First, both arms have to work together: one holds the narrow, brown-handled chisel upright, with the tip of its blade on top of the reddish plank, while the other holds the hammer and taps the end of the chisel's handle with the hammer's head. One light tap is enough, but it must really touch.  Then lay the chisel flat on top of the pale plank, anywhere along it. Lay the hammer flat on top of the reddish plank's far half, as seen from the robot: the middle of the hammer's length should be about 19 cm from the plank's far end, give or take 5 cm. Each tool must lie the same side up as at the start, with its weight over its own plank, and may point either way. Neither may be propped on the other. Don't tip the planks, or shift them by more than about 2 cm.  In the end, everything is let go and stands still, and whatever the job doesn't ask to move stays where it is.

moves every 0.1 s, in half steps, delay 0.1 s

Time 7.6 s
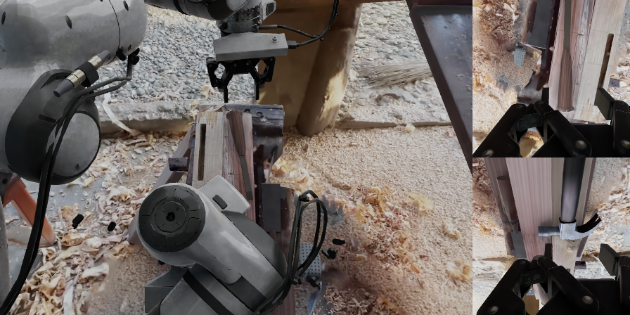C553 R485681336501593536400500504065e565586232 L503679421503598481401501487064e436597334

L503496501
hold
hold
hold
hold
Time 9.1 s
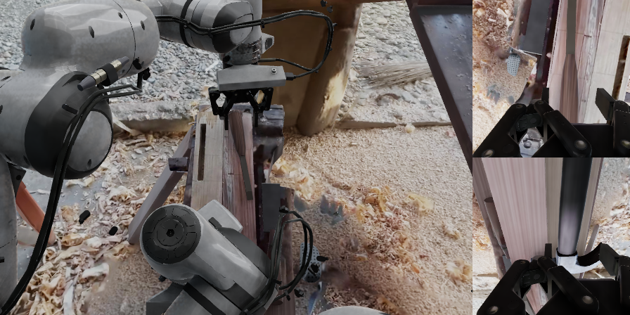C553 R482702333501596528400500503065e557582245 L503701418502597474401498486064e437602339

R507546495 L494540502
R510538498 L494536502503504497500
R511530500 L494530502503504497500
R511528500 L495526504505504496500
R513526499 L495524504505504496500
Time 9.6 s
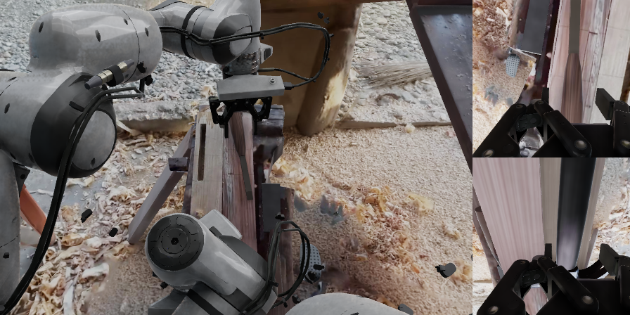C553 R481708333500596527400499503065e554581249 L502707418502596474401498486064e437604341

R513526501 L495524504505504496500
R513526501 L494526502505504496500
R514520503 L495520504506504498500
R514514503 L494514502506504498500
R515510501 L495510504506504498500
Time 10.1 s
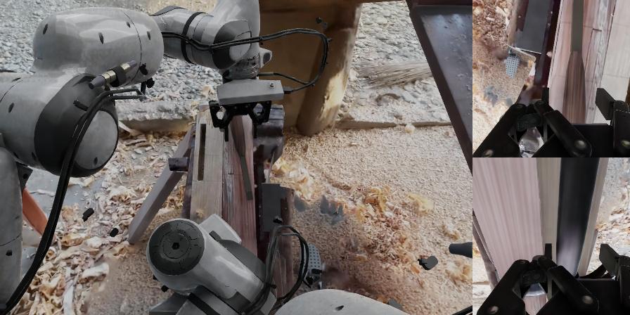C553 R481711333499596526400498504065e552581251 L502710418502596473401498485064e438605341

R515508501 L495506504507504495500
R515508501 L495506504507504495500
R515508501 L494506502505504496500
R515508501 L494506500505504496500
R515508501 L494506500505504496500
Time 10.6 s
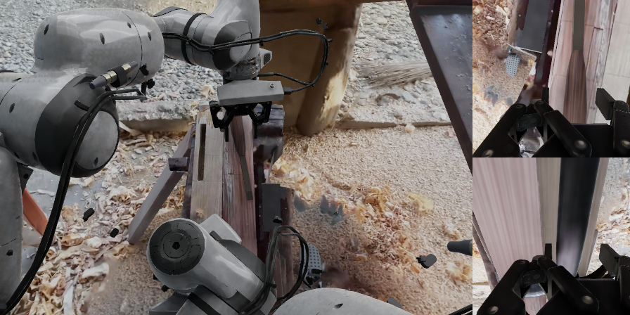C553 R481711332499597526400498504065e552581251 L503710419502596474401498485064e438605341

R515508501 L494506500505504496500
R513506501 L494504500505504496500
R509504501 L494504500505504496500
R504502500 L493502498504504499500
L495500498
